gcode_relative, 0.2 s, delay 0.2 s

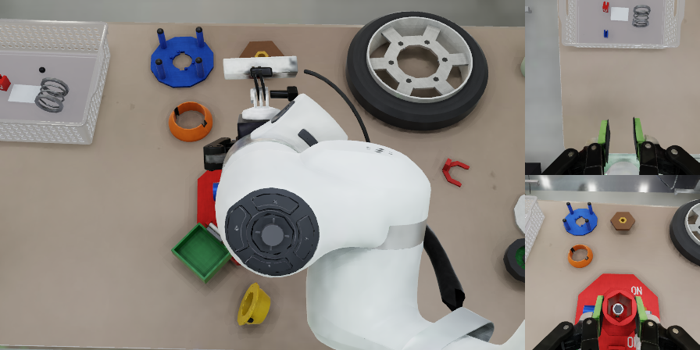R 393 6 197, 69 5 -72, 7 -100 0, 35. L 362 430 267, 27 -3 -96, 5 -100 4, 27. Camera -13 -8 861, 47 2 -88, 2 -100 -1

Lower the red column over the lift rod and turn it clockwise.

T1 G91 G1 X1.6 Y0.4 Z-10.7 A0.0 B0.0 C0.0 S0.0
T2 G91 G1 X0.0 Y0.0 Z0.0 A0.0 B0.0 C0.0 S27.3
